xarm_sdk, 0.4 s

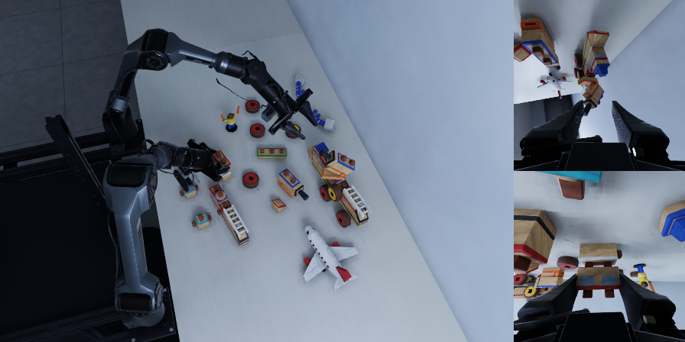R 266 92 63, 68 22 -70, -31 95 0, 63. L 515 39 204, 55 -63 -54, 83 47 30, 49. Camera 180 -662 1129, 15 54 -83, 97 -26 0
right.set_servo_cartesian([265.6, 91.6, 63.2, 179.6, 45.6, -162.3])
right.set_gripper_position(538)
left.set_servo_cartesian([515.1, 39.4, 203.9, 151.3, 51.8, 96.3])
left.set_gripper_position(413)

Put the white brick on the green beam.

right.set_servo_cartesian([264.5, 92.4, 66.3, 179.3, 45.3, -162.6])
right.set_gripper_position(447)
left.set_servo_cartesian([515.1, 39.4, 203.8, 151.3, 51.8, 96.3])
left.set_gripper_position(418)
